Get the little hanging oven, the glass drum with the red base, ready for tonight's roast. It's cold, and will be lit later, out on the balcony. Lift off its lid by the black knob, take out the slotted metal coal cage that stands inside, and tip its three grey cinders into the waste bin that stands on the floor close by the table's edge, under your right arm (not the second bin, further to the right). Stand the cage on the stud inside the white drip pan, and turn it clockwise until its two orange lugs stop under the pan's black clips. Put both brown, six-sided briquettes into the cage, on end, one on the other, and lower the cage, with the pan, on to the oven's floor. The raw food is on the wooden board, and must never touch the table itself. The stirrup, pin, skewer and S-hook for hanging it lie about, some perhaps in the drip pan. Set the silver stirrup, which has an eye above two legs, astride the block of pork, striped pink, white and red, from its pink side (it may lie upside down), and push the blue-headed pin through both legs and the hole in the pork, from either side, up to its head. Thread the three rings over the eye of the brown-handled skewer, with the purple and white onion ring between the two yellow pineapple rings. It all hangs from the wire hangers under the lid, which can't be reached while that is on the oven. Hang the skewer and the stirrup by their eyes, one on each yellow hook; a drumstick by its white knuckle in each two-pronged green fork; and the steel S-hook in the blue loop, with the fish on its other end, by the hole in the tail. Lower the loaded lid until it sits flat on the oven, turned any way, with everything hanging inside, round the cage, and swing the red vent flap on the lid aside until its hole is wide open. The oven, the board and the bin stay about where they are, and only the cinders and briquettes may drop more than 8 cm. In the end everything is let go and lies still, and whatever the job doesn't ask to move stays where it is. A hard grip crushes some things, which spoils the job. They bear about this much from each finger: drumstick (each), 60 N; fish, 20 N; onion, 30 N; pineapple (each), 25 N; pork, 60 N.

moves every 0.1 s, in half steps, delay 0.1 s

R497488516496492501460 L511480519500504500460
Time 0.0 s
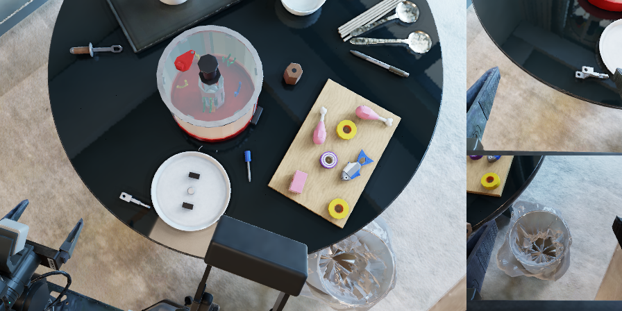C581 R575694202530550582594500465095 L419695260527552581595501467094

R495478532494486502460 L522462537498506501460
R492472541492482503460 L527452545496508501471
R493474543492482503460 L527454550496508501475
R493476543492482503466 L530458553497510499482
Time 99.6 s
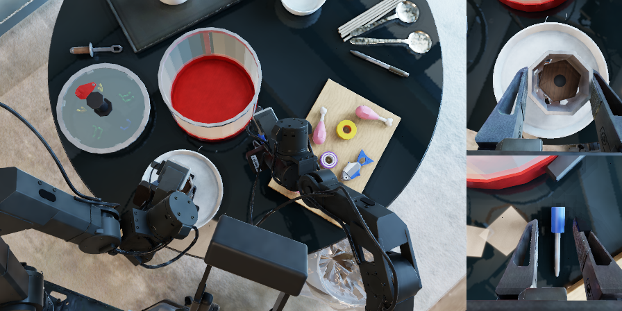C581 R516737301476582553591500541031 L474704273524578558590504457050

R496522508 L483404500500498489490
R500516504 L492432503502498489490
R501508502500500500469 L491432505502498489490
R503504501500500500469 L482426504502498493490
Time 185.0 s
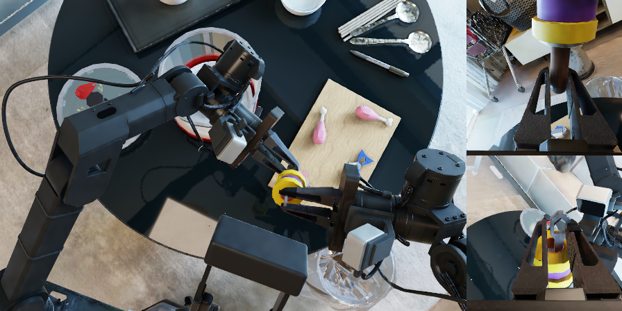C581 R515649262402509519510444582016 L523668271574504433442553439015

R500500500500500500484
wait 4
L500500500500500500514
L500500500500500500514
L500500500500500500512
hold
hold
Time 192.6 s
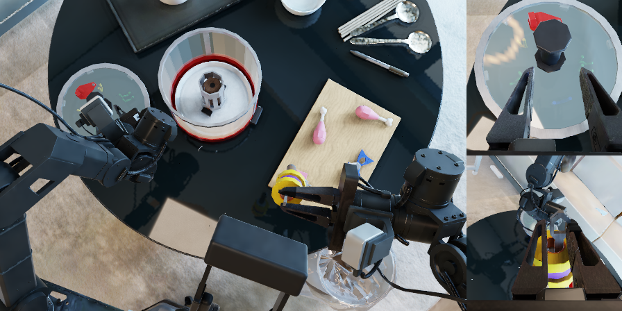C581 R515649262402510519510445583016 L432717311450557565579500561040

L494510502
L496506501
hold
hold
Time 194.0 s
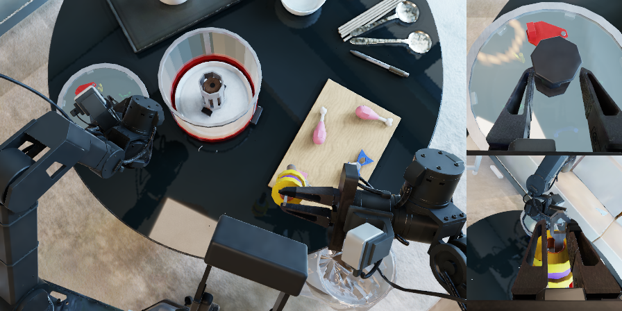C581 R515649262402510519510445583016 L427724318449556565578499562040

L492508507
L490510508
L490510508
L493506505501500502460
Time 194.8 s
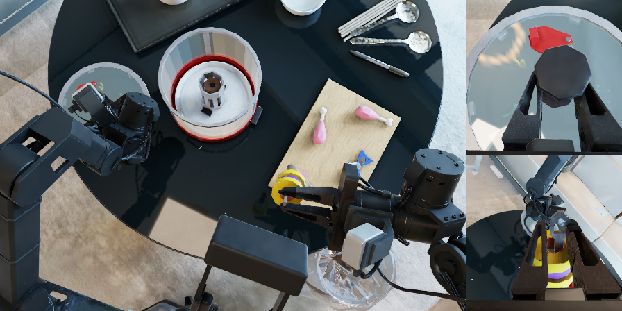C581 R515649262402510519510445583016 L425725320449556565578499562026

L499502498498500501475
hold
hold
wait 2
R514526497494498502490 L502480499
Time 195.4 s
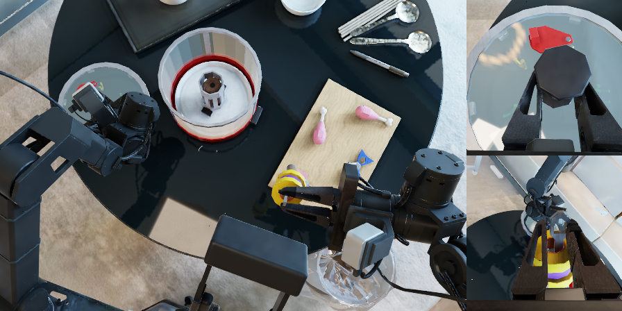C581 R515649262402510519510445583016 L425725320449556565578500562026

R530552493486494503490 L504460499502502499490
R538572492479492501490 L504446499
R527578498475492503490 L506434500506508498490
R518578504474492503490 L509428501509516497490
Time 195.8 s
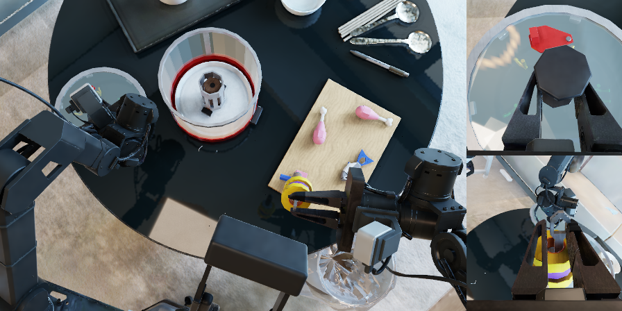C581 R521661260401509513507454588016 L424721317450558564581505559026

R514572508478490504490 L507434495509518495490
R504572511476490505490 L503446490509520495490
R495572517474490505490 L502454489508524497490
R492570518476490505490 L500456487509522497490
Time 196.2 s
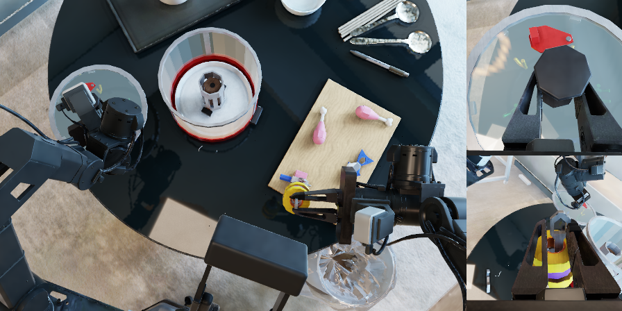C581 R522675262400508504501467594016 L426714315462559571590504544026

R484568521478490504490 L500456487509522497490
R477564524479490506490 L502456489509524497490
R472560523481490507490 L500456489509522495490
R465558526481490505490 L502458489509522495490
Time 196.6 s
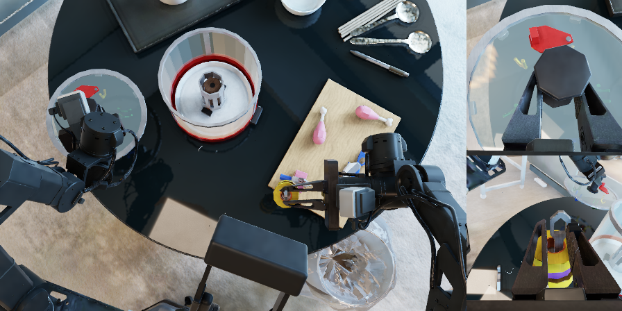C581 R518690267400506496495483598016 L427709310479560577597503524026

R460554530481492505490 L503456490509524497490
R460552530482492504490 L505456492511522496490
R455550529485492506490 L504456492511522496490
R452546533485492506490 L507458491509524495490
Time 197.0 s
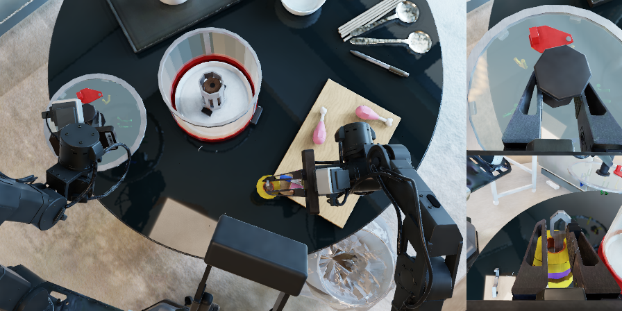C581 R511699272400503491491493599016 L429706307492560579600503508026

R450544533487492505490 L505458492509522495490
R466508523492496503490 L509454490509528497490
R480474514496498501490 L512454487509534497490
R494462507 L514452486511534496490
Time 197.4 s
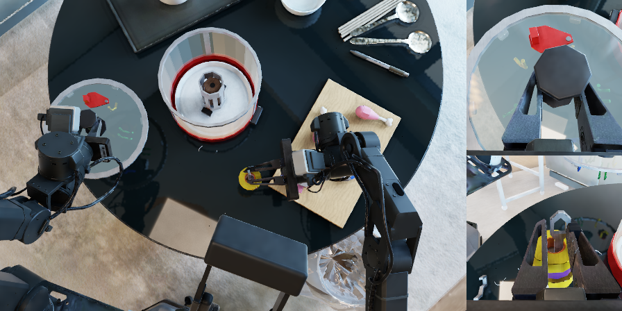C581 R504705276401501488488502599016 L431702302511561578599501485026

R498474505 L514450486511534496490
R500492500 L519452487509536497490
L517450489511536496490
L521448492513536495490
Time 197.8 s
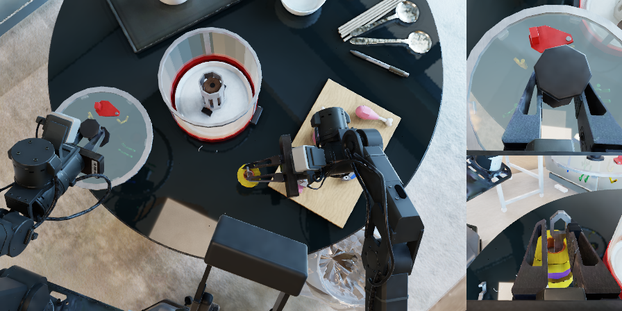C581 R504702277401501488488500599016 L436698296534562571591498458026

L519448495514536497490
L523452494512536498490
L523454494512536498490
L527456492512538498490
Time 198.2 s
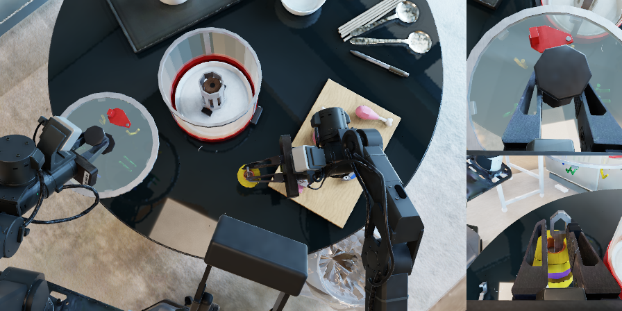C581 R504701277401501488488500599016 L440693292553560559576496435026

L527458492512538498490
L530460493510538498490
L530462493510538498490
L533464492509540497490
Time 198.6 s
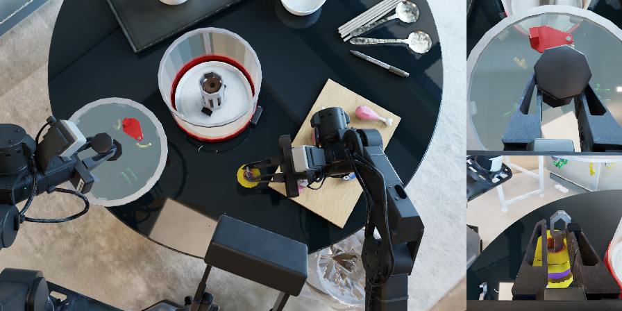C581 R504701277401501487487500599016 L446689287568559543556496417026

L534468489508540497490
L536472489506540498490
L538472488506542498490
L540472487507542495490
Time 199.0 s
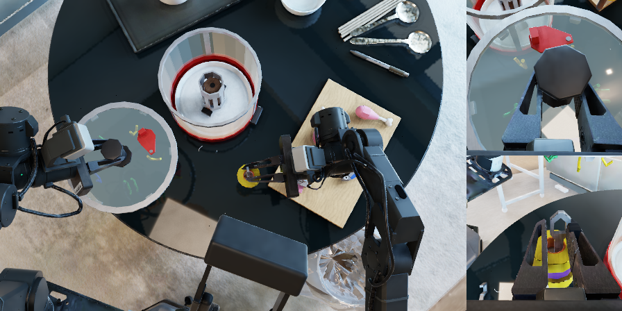C581 R504701277401501487487500599016 L451686283578559523531496405026

L541472489507542495490
L543474488505542496490
L545476488503542497490
L546478487505542496490
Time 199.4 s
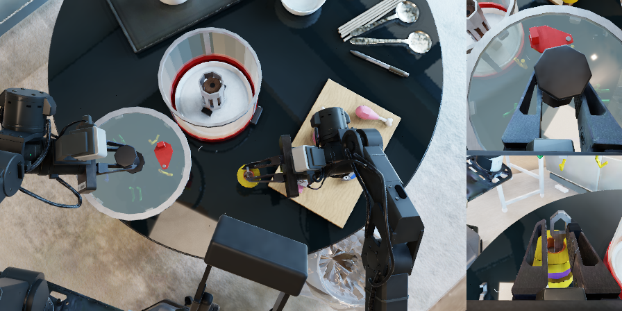C581 R504701277401501487487500599016 L459684279581558498500496400026

L546480487505542496490
L548480486504542494490
L549482488502542495490
L551484488504542494490
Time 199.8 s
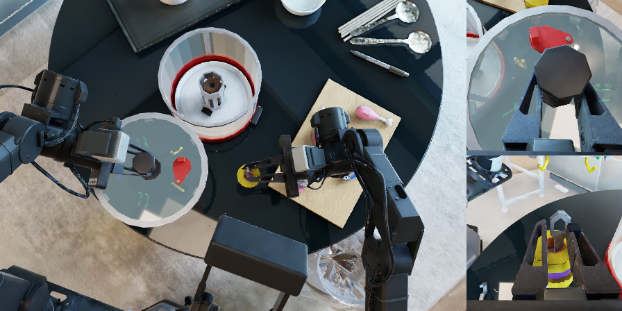C581 R504701277401501487487500599016 L466683276578558478475496403026

L553484489504542494490
L552486489502540495490
L546486492502534495490
L538488494502526495490
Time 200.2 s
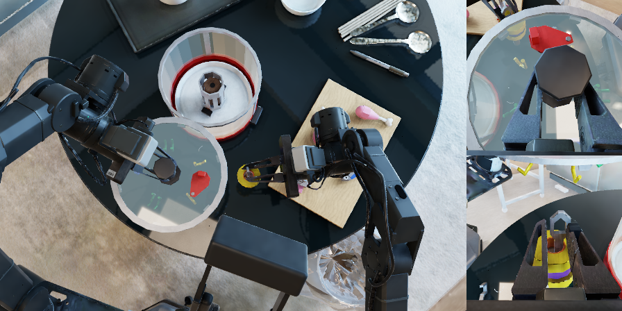C581 R504701277401501487487500599016 L474683273570558458451496413026

L525486497504514494490
L521486499504512494490
L520486497504514494490
L522488496502514495490
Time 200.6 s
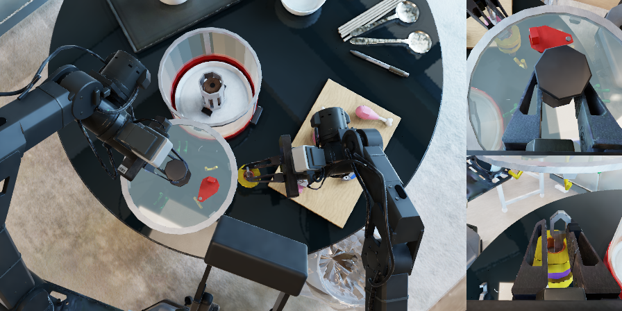C581 R504701277401501487487500599016 L478683272565557450442496419026

L520488497502514495490
L520486497502514495490
L522486496502512495490
L516488496504508494490
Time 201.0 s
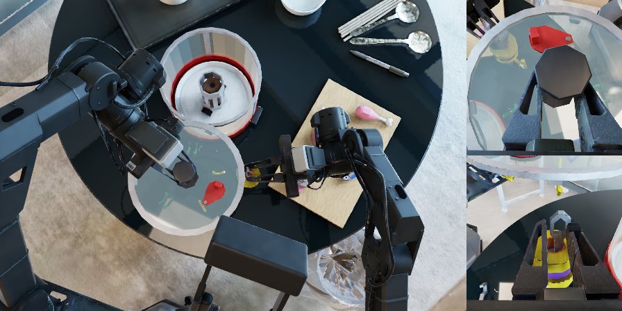C581 R504701277401501487487500599016 L481683271561557445435495424026

L510488498504506492490
L506486500504502494490
L506486500
L504486500502500495490
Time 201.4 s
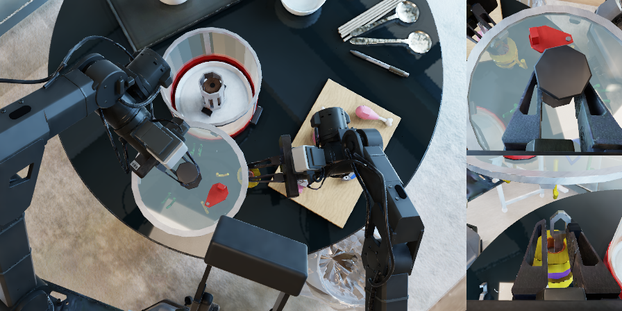C581 R504701277401501487487500599016 L482684271560557444434496425026

L504486500502500495490
L504488500
L503490501
L500494500
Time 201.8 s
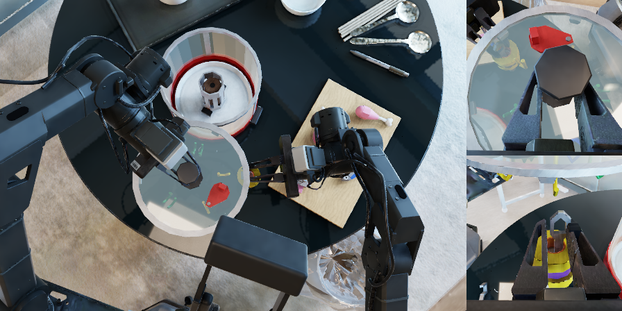C581 R504701277401501487487500599016 L482682271561557445434498425026

L500498500
hold
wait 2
R489496498
R478494498498498501490
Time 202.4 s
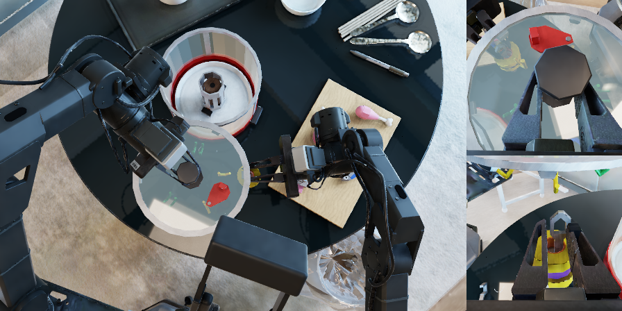C581 R503701277401501488488501599016 L482682271561556445434498425026

R476492494
R482496496
R486496497
R487494499
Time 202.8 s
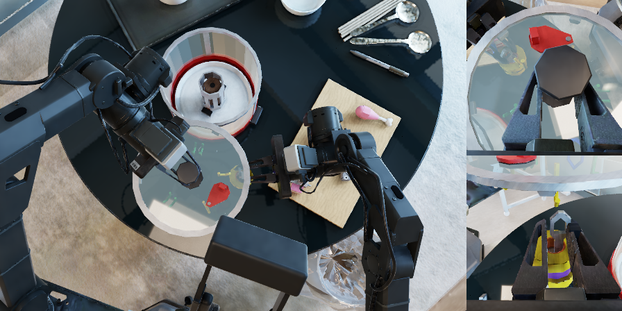C581 R499699276401500487487502599016 L482682271561556445434498425026

R489496498
R490494497
R490492497
R493492498
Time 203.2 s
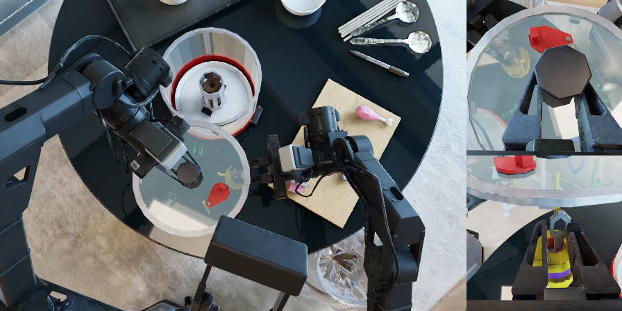C581 R497698276401500487487502599016 L482682271561556445434498425026

R496496501
hold
R500504500
R500506500
R501504502
hold
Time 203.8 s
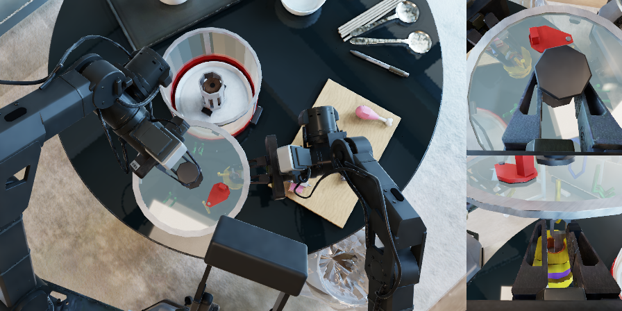C581 R497697275401500486486501599016 L482682271561556445434498425026

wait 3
R496500500
R491498499
R488500496
R488500496
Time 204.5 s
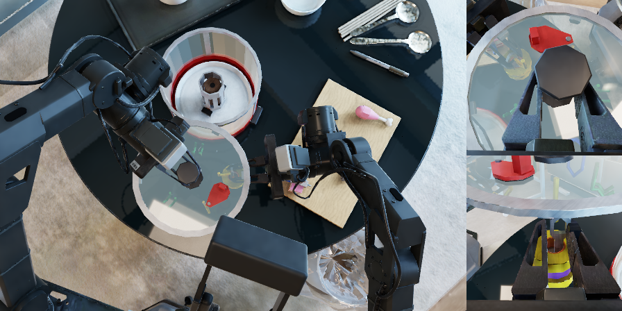C581 R496698276401500487487501599016 L482682271561556445434498425026

R489500498
R488504496
R490508497
R490512497
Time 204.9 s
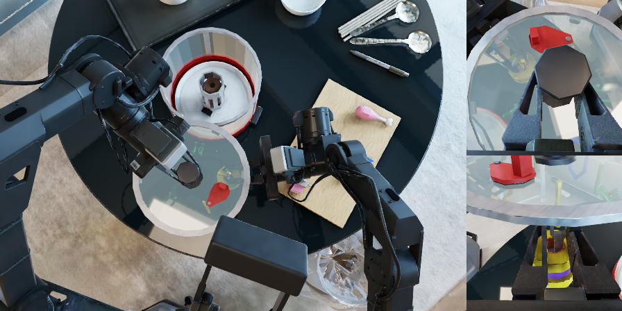C581 R494698275401500487487501599016 L482682271562556445434499425026

R495508498
R497504497
hold
hold
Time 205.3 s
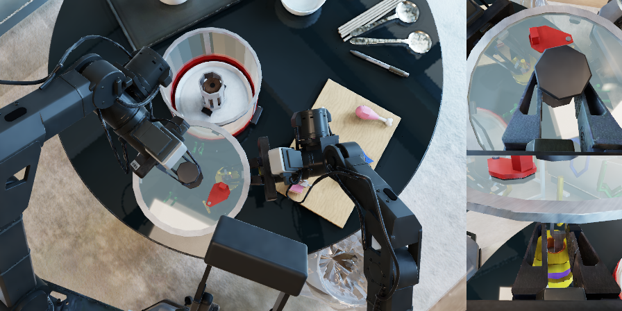C581 R493699275401500487487501599016 L482682271562556445434499425026

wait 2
R498500501498498501514
R498500501498498501513
R500500500500500500511
hold
